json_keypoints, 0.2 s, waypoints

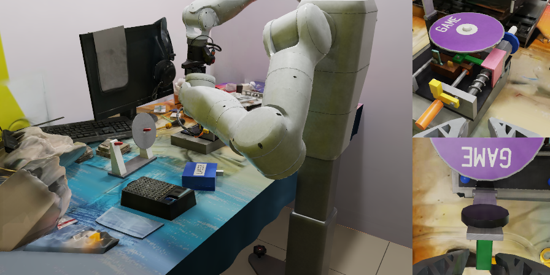R 520 -87 196, 9 -1 -100, 3 100 0, 21. L 312 87 146, 38 -76 -53, -90 -44 0, 13. Camera -335 999 522, 55 -75 -36, -81 -59 -1
{"right": {"points": [508.5, -85.9, 315.5, 519.4, -106.8, 196.1, 520.5, -66.2, 196.0]}, "left": {"points": [266.6, 177.9, 209.9, 296.8, 79.3, 146.3, 326.6, 94.0, 146.3]}}

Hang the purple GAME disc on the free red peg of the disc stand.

{"right": {"points": [506.6, -86.7, 335.1, 516.7, -107.8, 215.5, 518.1, -65.3, 215.7]}, "left": {"points": [266.0, 175.0, 210.0, 297.0, 77.2, 145.6, 326.4, 91.5, 146.3]}}
